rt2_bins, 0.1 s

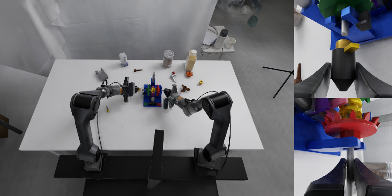R 406 -106 72, 80 48 -36, 43 -2 90, 10. L 423 96 66, 46 -66 -60, -77 5 -64, 28. Camera -173 38 927, 52 -2 -85, -1 -100 2

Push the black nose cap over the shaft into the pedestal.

0 128 128 128 128 128 128 255 128 126 128 128 128 128 255
